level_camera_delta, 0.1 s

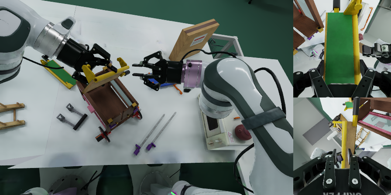R 45 434 317, -91 36 21, 13 73 -67, 31. L -46 456 288, 83 52 -20, 56 -76 33, 73. Camera 868, 17 89 43, 98 -19 0

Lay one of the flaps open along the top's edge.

R512498492497500500501 L500500500500500500460
